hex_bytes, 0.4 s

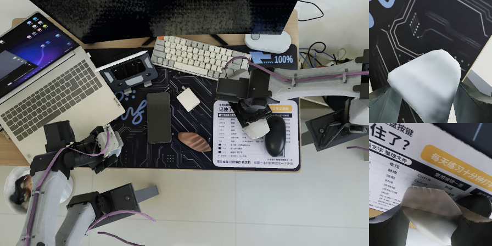R 91 949 136, -8 99 -8, 89 11 43, 44. L -342 942 54, 51 82 26, 45 1 -89, 61. Camera 1724, -11 98 14, 99 12 0

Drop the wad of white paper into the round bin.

7F06F076C7E17664FE87B6626F45519E27054CB595
